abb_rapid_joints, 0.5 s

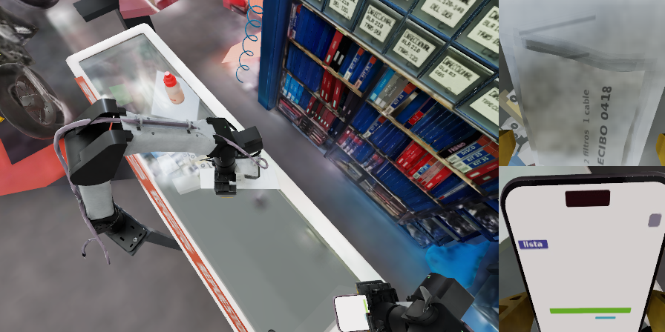R joints -17 78 51 -65 0 34, 198 -369 83, -1 0 -100, -77 -64 1, 75. L joints -32 116 77 -53 0 23, 306 119 13, -1 1 -100, -82 -58 1, 93. Camera 120 -89 724, 33 22 -92, 56 -83 0
T_ROB_R: MoveAbsJ [-16.7,77.7,51.1,-64.5,0.3,33.7], vmax, fine, tool0;
T_ROB_R: g_MoveTo 74.8;
T_ROB_L: MoveAbsJ [-32.1,115.7,77.4,-52.5,0.4,22.8], vmax, fine, tool0;
T_ROB_L: g_MoveTo 92.8;

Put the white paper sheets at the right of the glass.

T_ROB_R: g_MoveTo 57.7;
T_ROB_L: MoveAbsJ [-32.1,116.2,77.0,-52.1,0.1,23.2], vmax, fine, tool0;
T_ROB_L: g_MoveTo 86.3;
